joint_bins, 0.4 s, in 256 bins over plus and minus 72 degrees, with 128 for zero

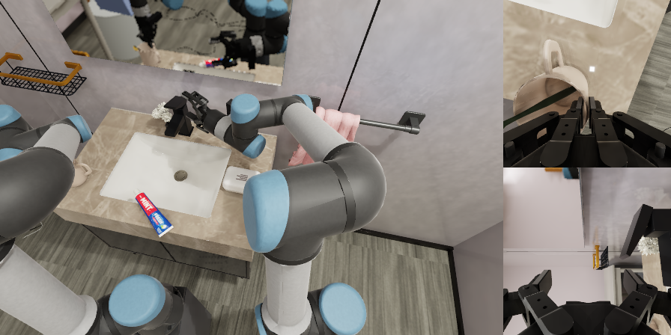R joints -165 -72 97 -25 51 -90, 578 209 278, 58 82 0, 0 0 -100, 85. L joints -148 -73 105 -122 -90 -243, 402 659 96, 0 0 -100, -100 -9 0, 6. Camera -104 -26 945, 55 1 -83, 4 -100 1

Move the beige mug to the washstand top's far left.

128 128 128 128 128 128 255 128 125 125 134 128 128 0
